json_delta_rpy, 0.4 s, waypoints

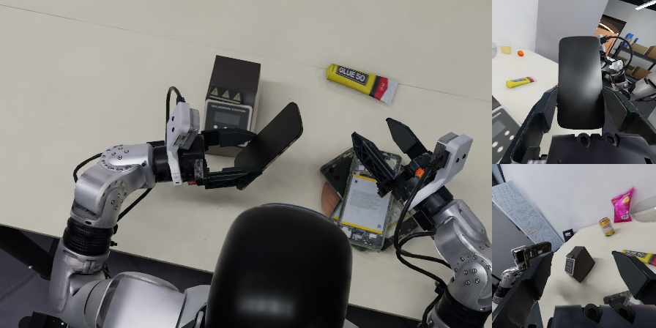R 307 -79 207, 66 74 6, 65 -53 -54, 81. L 247 79 185, 33 -94 4, -89 -30 35, 63. Camera -68 12 955, 36 9 -93, 23 -97 0

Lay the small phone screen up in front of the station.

{"right": {"position": {"x": -6.3, "y": -19.7, "z": -64.2}, "rotation": {"roll": -22.3, "pitch": 10.4, "yaw": -17.7}, "grip": 1.00}, "left": {"position": {"x": -24.6, "y": 30.3, "z": -59.7}, "rotation": {"roll": 22.7, "pitch": 1.3, "yaw": 1.4}, "grip": 0.28}}
